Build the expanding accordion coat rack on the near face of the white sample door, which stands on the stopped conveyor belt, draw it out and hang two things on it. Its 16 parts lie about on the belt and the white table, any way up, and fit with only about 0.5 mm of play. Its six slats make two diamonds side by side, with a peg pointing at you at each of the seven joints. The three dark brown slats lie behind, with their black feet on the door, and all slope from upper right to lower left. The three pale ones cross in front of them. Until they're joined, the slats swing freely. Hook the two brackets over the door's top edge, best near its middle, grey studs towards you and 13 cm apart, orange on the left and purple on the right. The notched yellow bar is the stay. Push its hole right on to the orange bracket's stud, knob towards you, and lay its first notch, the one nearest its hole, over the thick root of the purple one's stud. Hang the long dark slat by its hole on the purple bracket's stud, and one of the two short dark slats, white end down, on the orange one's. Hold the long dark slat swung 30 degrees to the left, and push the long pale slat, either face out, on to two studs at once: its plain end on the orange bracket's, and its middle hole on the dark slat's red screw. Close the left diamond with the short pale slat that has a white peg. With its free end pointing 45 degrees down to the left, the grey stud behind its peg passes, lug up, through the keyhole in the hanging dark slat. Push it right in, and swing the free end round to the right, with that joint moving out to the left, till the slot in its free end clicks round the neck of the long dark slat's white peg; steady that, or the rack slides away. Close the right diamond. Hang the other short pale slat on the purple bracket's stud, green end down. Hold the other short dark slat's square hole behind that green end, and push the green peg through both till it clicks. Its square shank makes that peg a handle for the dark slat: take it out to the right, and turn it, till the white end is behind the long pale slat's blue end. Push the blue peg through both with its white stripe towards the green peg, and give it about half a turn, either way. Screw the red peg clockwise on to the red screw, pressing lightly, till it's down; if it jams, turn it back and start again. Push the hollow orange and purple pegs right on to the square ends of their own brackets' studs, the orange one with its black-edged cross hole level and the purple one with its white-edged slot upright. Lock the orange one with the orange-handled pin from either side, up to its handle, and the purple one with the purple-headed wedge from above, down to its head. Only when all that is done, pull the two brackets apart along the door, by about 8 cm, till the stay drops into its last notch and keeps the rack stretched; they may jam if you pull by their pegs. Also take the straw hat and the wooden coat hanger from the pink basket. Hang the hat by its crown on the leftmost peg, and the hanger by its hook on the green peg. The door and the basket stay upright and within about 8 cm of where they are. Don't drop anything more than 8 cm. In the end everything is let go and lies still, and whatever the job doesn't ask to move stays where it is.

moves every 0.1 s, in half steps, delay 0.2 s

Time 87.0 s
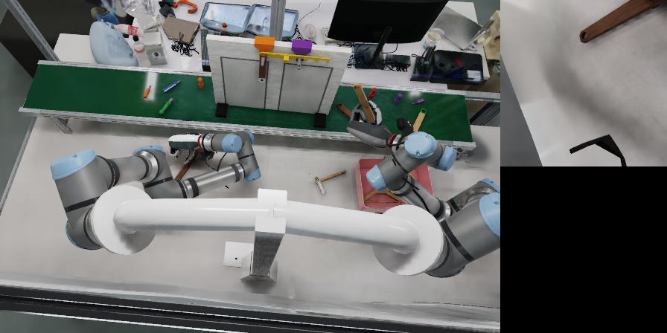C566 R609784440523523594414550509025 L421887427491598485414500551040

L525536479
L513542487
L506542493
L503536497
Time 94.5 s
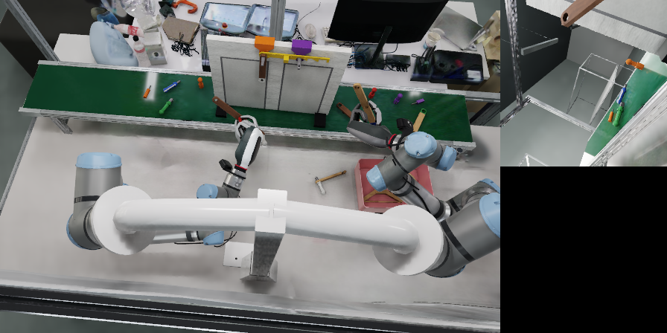C566 R609784440523523594414550509025 L495816441468521592574445538013

L631422492547524552492
L641436510531530550492
L644444524521532552492
L639452539505534550492
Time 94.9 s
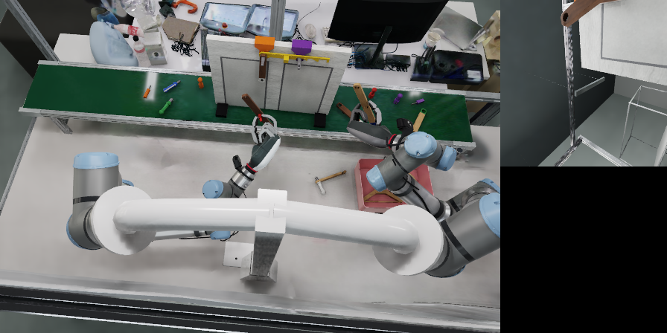C566 R609784440523523594414550509025 L517802438481483597593466512013

L633456546496534552492
L594468555493526539492
L562476562494516525492
L524492555496506509492
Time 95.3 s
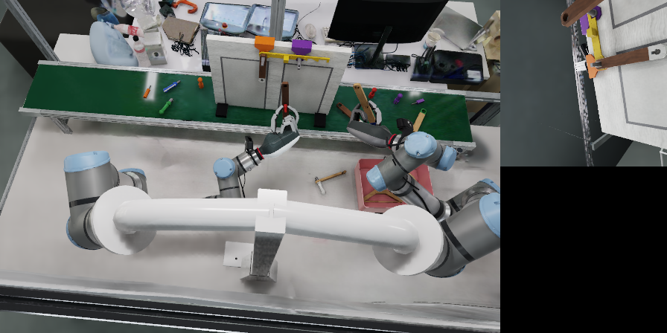C566 R609784440523523594414550509025 L541794446507480598600497492013

L515496542
L506500518
L504498507
L504496499
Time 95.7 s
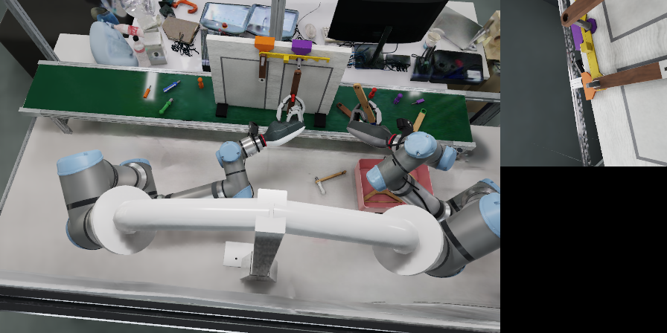C566 R609784440523523594414550509025 L544793455510482598600501490013

L504498499
hold
hold
hold
